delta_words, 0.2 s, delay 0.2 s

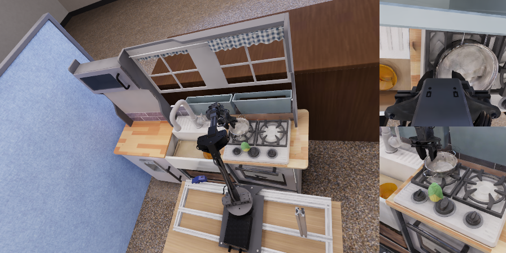R -187 904 635, 14 99 -3, 97 -15 -18, 27. Camera 966, -33 75 57, 91 41 0

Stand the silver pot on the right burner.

R right 2 down 14 tipaway 1 close 1
